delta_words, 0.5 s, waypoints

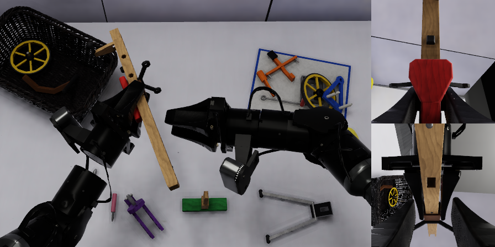R -13 634 278, -97 18 16, -18 -98 5, 34. L -77 650 338, 50 -4 87, -17 -98 5, 25. Camera 931, 0 92 40, 100 0 0

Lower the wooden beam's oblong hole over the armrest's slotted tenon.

R left 39 down 8 away 8 ccw 1 L tipaway 0 close 25
